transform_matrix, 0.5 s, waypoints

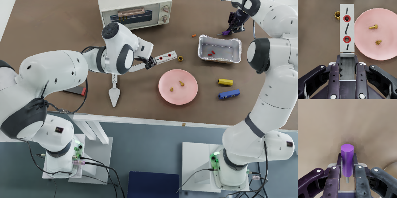R 680 -417 13, -8 21 -97, -94 -35 0, 20. L 378 7 129, 20 -44 -88, -91 -40 0, 30. Camera -223 -1 1111, 38 1 -92, 7 -100 2
right matrix: 0.336 -0.938 -0.079 0.680 -0.915 -0.346 0.208 -0.417 -0.222 0.003 -0.975 0.013; gripper: 0.020
left matrix: 0.352 -0.915 0.197 0.378 -0.803 -0.404 -0.438 0.007 0.480 -0.004 -0.877 0.129; gripper: 0.030

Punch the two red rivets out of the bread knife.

right matrix: 0.340 -0.937 -0.080 0.683 -0.914 -0.349 0.206 -0.417 -0.221 0.004 -0.975 0.009; gripper: 0.038
left matrix: 0.353 -0.915 0.198 0.378 -0.802 -0.404 -0.440 0.007 0.482 -0.004 -0.876 0.129; gripper: 0.000
